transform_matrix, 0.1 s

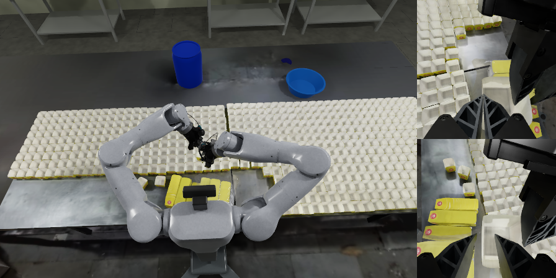R 339 0 338, 24 51 -83, 96 -26 12, 22. L 391 -6 330, -23 -50 -84, -96 26 12, 0. Camera -189 -34 1304, 55 0 -84, -4 -100 -2
right matrix: 0.151 0.959 0.239 0.339 0.820 -0.257 0.512 0.000 0.552 0.119 -0.825 0.338; gripper: 0.022
left matrix: -0.156 -0.960 -0.234 0.391 -0.830 0.256 -0.495 -0.006 0.535 0.117 -0.837 0.330; gripper: 0.000

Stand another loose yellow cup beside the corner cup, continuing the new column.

right matrix: 0.158 0.960 0.233 0.340 0.821 -0.259 0.510 0.005 0.549 0.111 -0.828 0.328; gripper: 0.019
left matrix: -0.160 -0.960 -0.230 0.392 -0.833 0.257 -0.491 -0.005 0.530 0.113 -0.840 0.330
